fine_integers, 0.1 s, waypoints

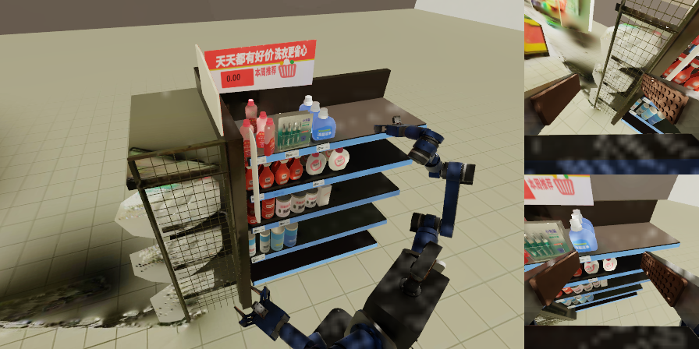R 358 -381 244, 71 -58 -39, -63 -77 0, 75. L 347 468 -88, 94 -1 -34, 10 -95 30, 75. Base. Head 0 2. Camera -45 763 847, 56 -55 -63, -70 -71 0
35836,-38059,24446,22141,-7874,14569,7531,34683,46845,-8781,23963,3795,16856,7520,0,0,0,0,407

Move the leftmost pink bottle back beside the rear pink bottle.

35790,-38086,24401,22143,-7895,14546,7531,34689,46858,-8805,23959,3795,16846,7520,828,547,64,0,407
